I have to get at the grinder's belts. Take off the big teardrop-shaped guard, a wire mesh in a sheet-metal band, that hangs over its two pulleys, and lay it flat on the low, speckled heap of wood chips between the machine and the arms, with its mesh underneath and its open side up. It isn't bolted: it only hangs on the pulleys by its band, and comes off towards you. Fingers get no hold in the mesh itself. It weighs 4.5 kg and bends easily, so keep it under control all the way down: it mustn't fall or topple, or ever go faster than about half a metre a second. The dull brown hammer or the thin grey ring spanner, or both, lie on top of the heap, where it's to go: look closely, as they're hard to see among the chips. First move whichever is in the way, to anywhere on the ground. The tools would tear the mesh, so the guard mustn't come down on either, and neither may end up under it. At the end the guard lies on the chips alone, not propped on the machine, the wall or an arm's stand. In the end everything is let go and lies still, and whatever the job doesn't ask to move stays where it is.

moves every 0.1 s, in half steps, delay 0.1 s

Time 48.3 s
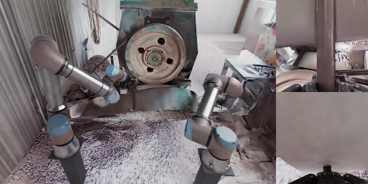C533 R619763548407536487475467591000 L498665525545565562411529534033

R493498488506498500500 L505500445512502495490
R495498488506498500500 L506500435514502494490
R495500488506500500500 L508498438512502495490
R495500488508500500500 L510498430514502494490
R497500489508500500500 L508496436512502493490
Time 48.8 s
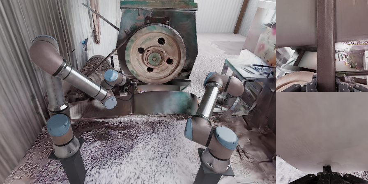C533 R618763547408537489474463589000 L497667519544562565410528535033

R496500491506500500500 L507492454510502495490
R496500493 L506492464508500494490
R498500493504498499500 L506492471508500494490
R498500493504498499500 L505494474508500494490
R498500493 L507494477508500494490
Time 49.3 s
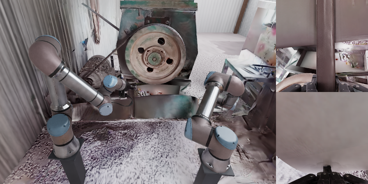C533 R618763546408537490474460588000 L497669511545559567411527537033

R498500493506498500500 L508494479507500496490
R500500494 L507496481506500495490
R500500494 L509496482506500495490
R498500493 L509496484
R498500493502500501500 L508496486
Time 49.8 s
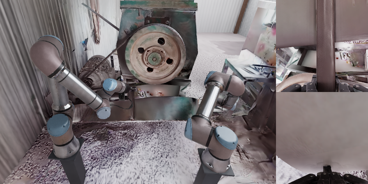C533 R618763545408538490473457586000 L498670508546556569411526537033

R498500493 L508496486
R498502493502500501500 L506496487503500497490
R497502495 L506496487
R497502495 L506496487
R497502495502500501500 L505494489
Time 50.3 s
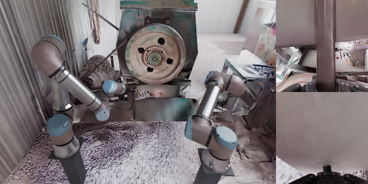C533 R619763545408538491473456586000 L498670506546555570411526537033

R499502496 L505494489503500497490
R499502496 L505494491
R499502496502500501500 L505494491
R499502496 L506494493
R499502496 L506494495
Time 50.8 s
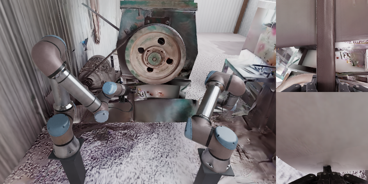C533 R619764544408538491473456586000 L498671505546554570411526538033

R499500496 L506494495503500497490
R497500495502498499500 L506494493
R497500495 L506494493
R497500495 L505494491
R497500495 L505494491
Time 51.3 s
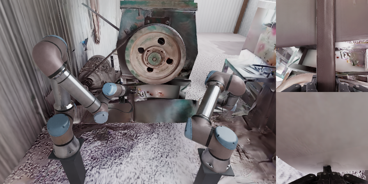C533 R619764544408539492473455585000 L498671504546554571411526538033

R497500495 L504494493
R497500495 L506492495
R497500495 L505492497
R497502495 L504492499
R499502496 L504492499
R499502498 L504492499
R499502498 L506492500
R499502498 L506492500
R499502498 L506490500
R497502497 L506490500
R497502497 L504490499
R497502497 L504490499
R497502497 L504490499
R513498498 L504492499
R527494499 L503494497502500499490
R565484500 L502498492505500497490
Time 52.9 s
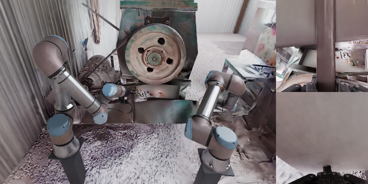C533 R619763544408539491473454585000 L498672503546553571411526538033

R599474502 L500502485505500497490
R624454488 L499508475509500496490
R638436475 L496514463509500496490
R642416462 L495520446514498496490
R644400454 L494526434518498497490
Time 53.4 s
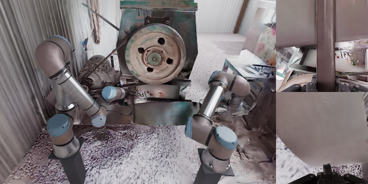C533 R633758543408539491473455585000 L498674500546551573411525539033

R640394449 L495536417520498495490
R632394446 L494544407524498496490
R609410452 L493550400526498497490
R590428461 L494554396526498495490
R560452473 L498552399526498497490
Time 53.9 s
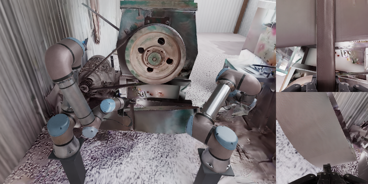C533 R652744536408539491473455585000 L497681487546543578411522540033

R538470484 L502548405526498497490
R521484492 L507540417525498499490
R512492495 L511536426523498500490
R507496498 L512532435521498500490
R504498499 L513530441518500501490
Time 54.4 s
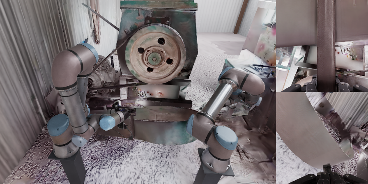C533 R658739533408539491473455585000 L497689474545534583410517541033

L514528444518500501490
L515528446516500501490
L515528448516500501490
L515530448516500501490
L514530450516500501490
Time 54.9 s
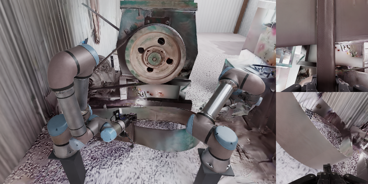C533 R659739533408539491472454585000 L498695465543527586410512542033

L516530451516500501490
L514532450516500501490
L514532450517500499490
L511532449517500499490
L507532448518500497490
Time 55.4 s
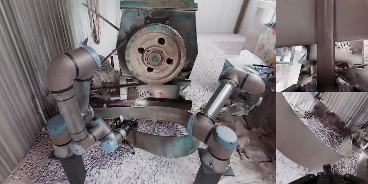C533 R659739533408539491472454585000 L500700458543520588410508542033

L500500500500500500490
L500500500
L501490513
L501484519
L501484517
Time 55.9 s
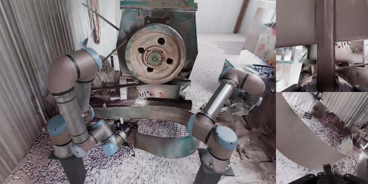C533 R659739533408539491472454585000 L500701457543519588410507542033

L502488515
L502490509
L501494504
L501496502
L501496502
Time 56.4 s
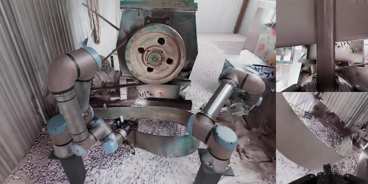C533 R659739533408539491472454585000 L500700459543520588410507542033

L502496501
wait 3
R492494498 L502498501
R482488497 L502500499
R462474493 L504506495504500499490
R446460491 L507510490
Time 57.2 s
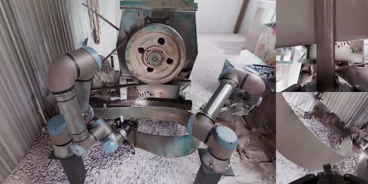C533 R658738533408539491473455585000 L500700459543520588410507542033

R445460490 L506520479508500500490
R446462491 L505526468511500499490
R462472495 L501530461513500498490
R476482497 L496532455516500496490
R488488499 L490532454518500495490
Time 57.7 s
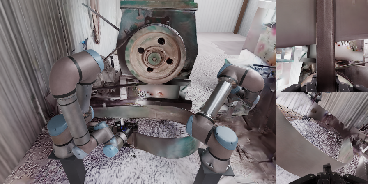C533 R650733532408539491473455585000 L500703456543516589410506542033

R494494500 L489534451518500495490
R498496499 L487534452518500495490
L487536452518500495490
L488534455518498495490
L489534457518498495490
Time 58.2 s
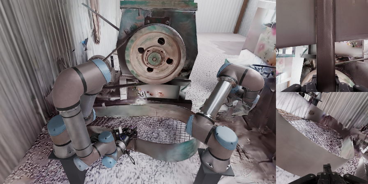C533 R649732532408539491473454585000 L499708449543506590410504543033

L492528464516498496490
L494522471511500497490
L495514480509500498490
L498508487
L500504492
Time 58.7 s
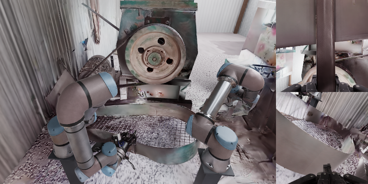C533 R649732532408539491472454585000 L497712444543499591410503543033

L499502496
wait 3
L501500496
L501502496
L502502494
L502504494502500499490
L502504494
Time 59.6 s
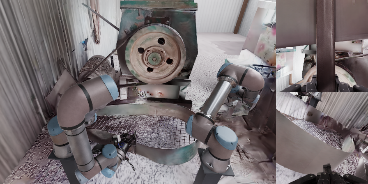C533 R649732532408539491472454585000 L497713443543498590410503543033

L500504494
L500500500
L500500500
hold
hold
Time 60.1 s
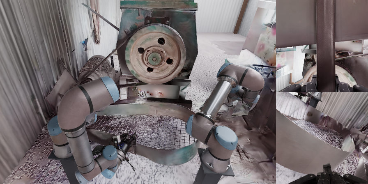C533 R649732532408539491472454585000 L497714443543497590410503543033

L500500500500500500533
L500500500500500500533
L500500500500500500533
L500500500500500500533
L500500500500500500527
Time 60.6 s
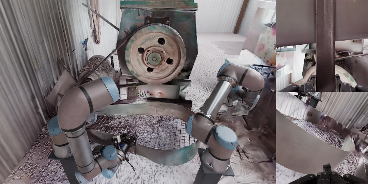C533 R649732532408539491472454585000 L497714443543497590410503543047

L500500500500500500512
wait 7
L492500485
L486500469
L472474440
L461450418
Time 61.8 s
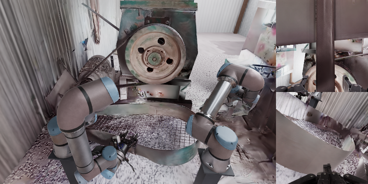C533 R649732532408539491472454585000 L497714441543497590410503543066

L464404421
L469368433
L476368454
L484380470
L488416482
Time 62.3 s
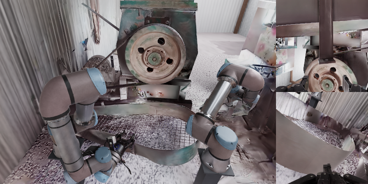C533 R649732532408539491472454585000 L492700431543497590410503543066

L493448490
L495472494
L499486498
L501492498
L501496498
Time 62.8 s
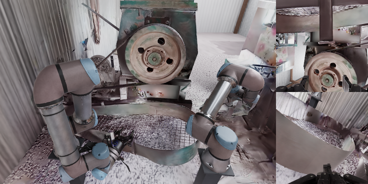C533 R649732532408539491472454585000 L491692430543497590410503543066

hold
hold
hold
hold
hold
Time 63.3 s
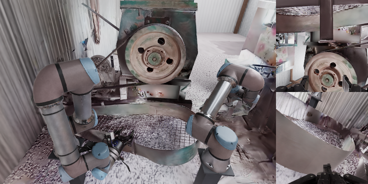C533 R649732532408539491472454585000 L491691429543497590410503543066

hold
hold
hold
hold
hold
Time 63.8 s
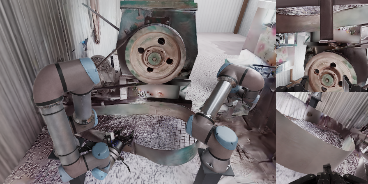C533 R649732532408539491472454585000 L491691429543497590410503543066

hold
hold
hold
hold
hold
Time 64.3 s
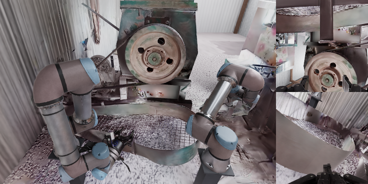C533 R649732532408539491472454585000 L491691429543497590410503543066

done
